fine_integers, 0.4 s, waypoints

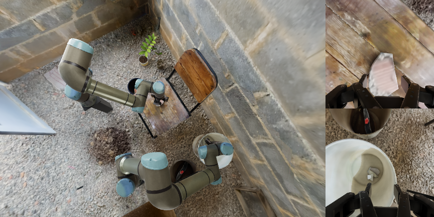R 654 -508 462, -1 2 -100, -19 98 2, 50. L 523 26 484, 0 0 -100, -63 77 0, 73. Camera 387 -241 1620, 10 16 -98, 84 -54 -1
65355,-50804,46179,2986,-31154,-373,4972,52325,2598,48407,10536,-29559,-41,7342

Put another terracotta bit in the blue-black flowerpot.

65367,-50811,46189,2983,-31169,-387,5019,51334,1843,44817,10054,-29738,-5,8709
